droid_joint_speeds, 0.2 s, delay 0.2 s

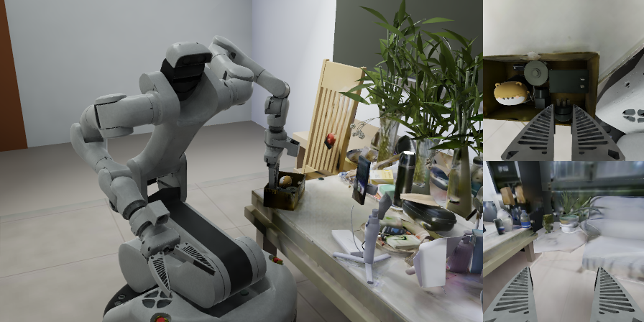R joints -126 9 8 -163 2 -18 10, 336 -267 174, 93 -2 -38, -2 -100 0, 119. L joints 160 15 -75 -147 -105 65 24, -99 476 80, -10 6 -99, 46 -88 -10, 31. Base. Camera 1150 -855 846, -69 64 -34, 68 73 0

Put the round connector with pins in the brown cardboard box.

[0.00, 0.00, 0.00, 0.00, 0.00, 0.00, 0.00, 0.01, -0.09, 0.06, 0.19, 0.05, 0.12, -0.04, 0.05, 0.78, 0.000, 0.000, 0.00]
